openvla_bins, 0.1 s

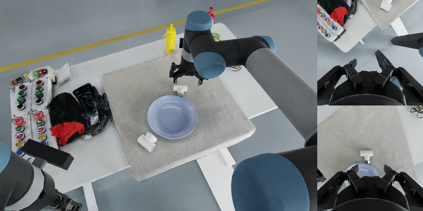R 115 -92 872, 0 52 85, 100 7 -4, 85. L -232 221 502, 0 54 84, 94 29 -18, 85. Camera 845, 0 -53 -85

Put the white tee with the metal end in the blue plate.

126 125 133 128 127 126 255 128 128 128 128 128 128 255
